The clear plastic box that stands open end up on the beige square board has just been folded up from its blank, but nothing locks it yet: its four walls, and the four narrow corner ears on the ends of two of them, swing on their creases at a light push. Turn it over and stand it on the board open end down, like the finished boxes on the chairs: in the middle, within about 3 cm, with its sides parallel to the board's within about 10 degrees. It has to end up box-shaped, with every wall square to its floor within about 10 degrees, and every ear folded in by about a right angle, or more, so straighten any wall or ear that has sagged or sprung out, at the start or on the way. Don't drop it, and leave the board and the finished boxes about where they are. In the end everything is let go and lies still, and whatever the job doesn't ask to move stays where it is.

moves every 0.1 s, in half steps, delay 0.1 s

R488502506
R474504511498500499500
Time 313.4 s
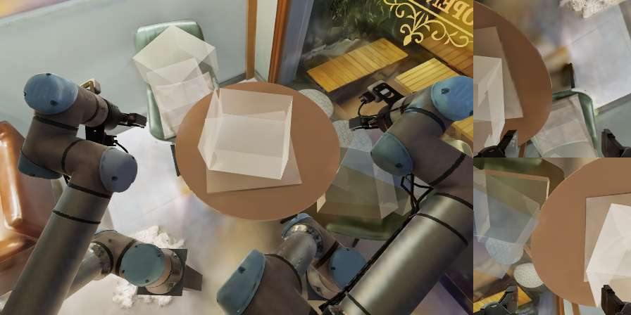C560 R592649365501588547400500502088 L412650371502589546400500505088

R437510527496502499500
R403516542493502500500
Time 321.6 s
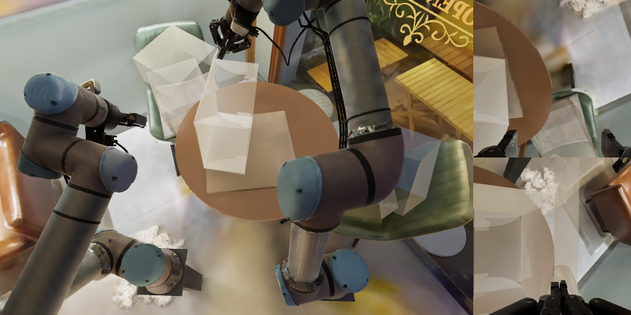C560 R483621414452588506413452512003 L412650371502589546400500505088

R539494442503462568498
R535520454503468562498
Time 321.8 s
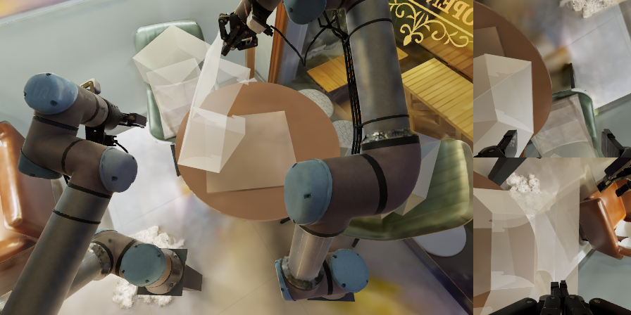C560 R486617411440580502420440505003 L412650371502589546400500505088

R532534464502474557498
R527532478500484546498
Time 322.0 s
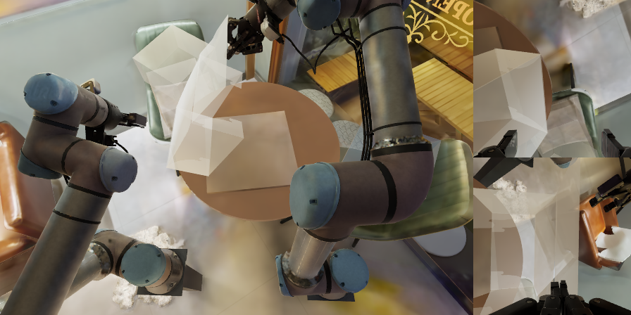C560 R488618408430571497429430499003 L412650371502589546400500505088

R522528487501490536498
R515518494500496523498
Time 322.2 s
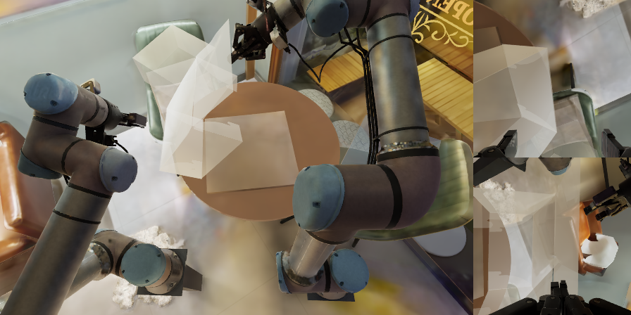C560 R490620406423563494437423496003 L412650371502589546400500505088

R508512496500498513498
R505506496500500507498
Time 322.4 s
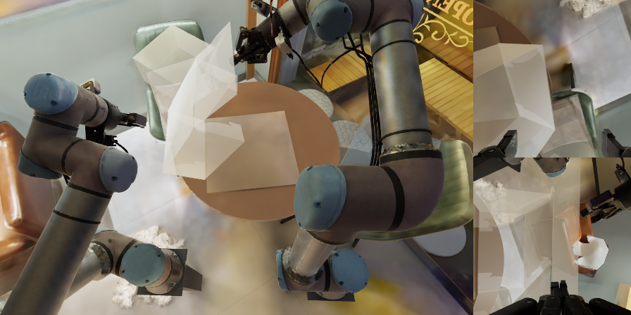C560 R491622406420559493441419495003 L412650371502589546400500505088

R502502497
hold
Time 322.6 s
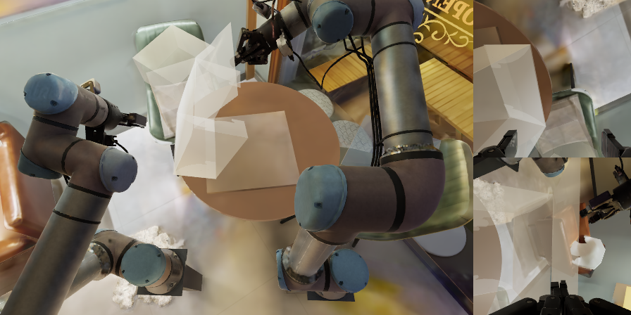C560 R491622406419558493442418495003 L412650371502589546400500505088

hold
hold
